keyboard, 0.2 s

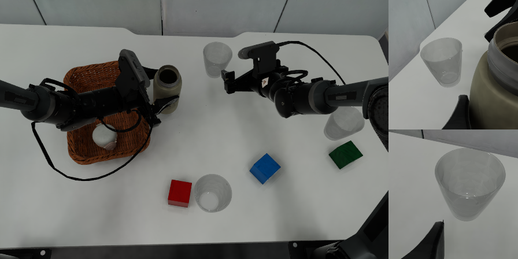R 167 578 485, -31 54 78, 93 0 36, 99. L -28 546 398, 79 30 53, 50 18 -85, 66. Camera 701, 6 88 47, 100 -7 0

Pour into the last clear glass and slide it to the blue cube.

R> a7 f1 w3 q1 L> x41
